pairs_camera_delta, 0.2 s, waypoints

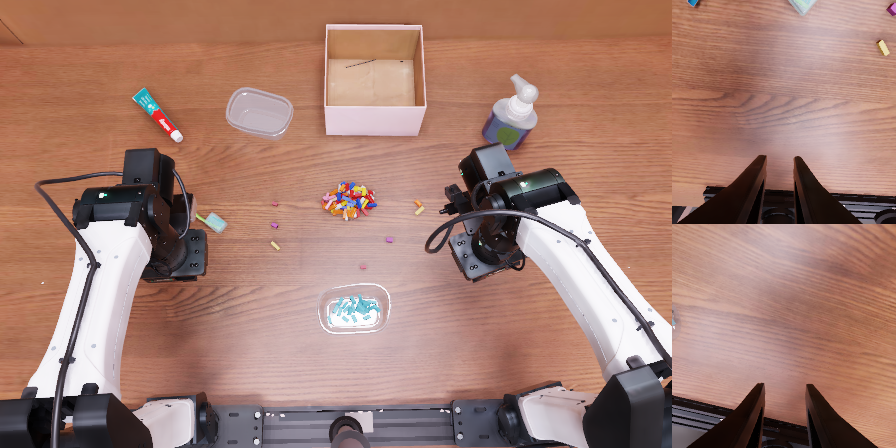R 218 63 803, 2 37 93, 93 -34 12, 26. L -230 71 792, 1 35 94, 100 -6 1, 19. Camera 909, 0 -34 -94

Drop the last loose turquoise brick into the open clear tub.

R: position x=+10 y=-2 z=-7 rotation rx=+1.0 ry=-0.3 rz=+0.5 grip=-1 | L: position x=+0 y=+0 z=+0 grip=+1
